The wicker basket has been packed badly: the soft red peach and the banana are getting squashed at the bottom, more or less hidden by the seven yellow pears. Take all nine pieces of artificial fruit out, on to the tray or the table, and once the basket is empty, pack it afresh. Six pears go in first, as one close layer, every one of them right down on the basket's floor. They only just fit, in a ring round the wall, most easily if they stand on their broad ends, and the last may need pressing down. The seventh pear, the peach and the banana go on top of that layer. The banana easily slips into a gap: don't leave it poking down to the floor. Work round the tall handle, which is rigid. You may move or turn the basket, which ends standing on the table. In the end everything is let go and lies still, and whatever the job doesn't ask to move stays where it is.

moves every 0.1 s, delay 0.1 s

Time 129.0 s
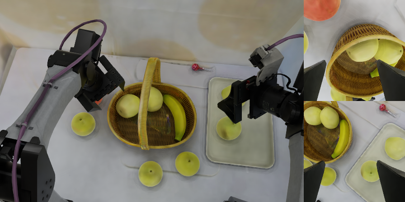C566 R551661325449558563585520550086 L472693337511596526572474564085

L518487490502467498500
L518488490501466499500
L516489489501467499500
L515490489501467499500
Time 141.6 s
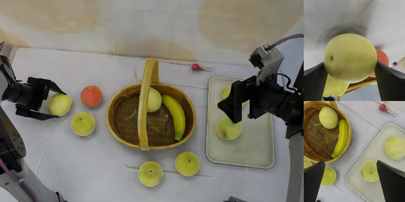C566 R551661325449558563585520550086 L427712339538591516524474594073

hold
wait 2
L501499501501501500515
L501499500501501500515
L501499500501501500512
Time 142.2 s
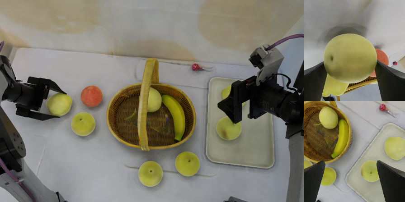C566 R551661325449558563585520550086 L428712339538591516524474593086

hold
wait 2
L498489497
L496478495501501501500
L500465493506505503500
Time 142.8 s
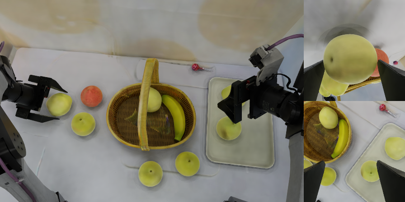C566 R551661325449558563585520550086 L428712338540591514524475594087

L504453496512508505500
L514447497518512508500
L525450496520515509500
L535460492519517508500
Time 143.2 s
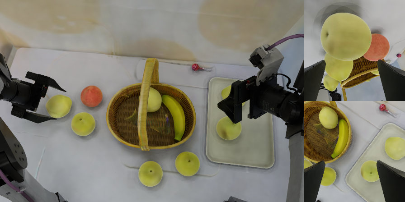C566 R551661325449558563585520550086 L431700336537591521534466587087

L538469492518518508500
L538474493518518508500
L538476493518517508500
L537479493518517508500
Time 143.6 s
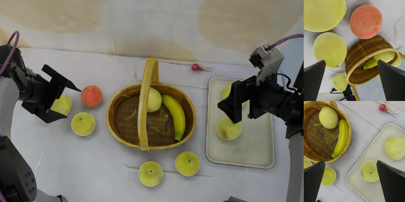C566 R551661325449558563585520550086 L445693334535588530554454571087

L535481492518516508500
L534485493517516509500
L533487492517516509500
L531490493518516510500
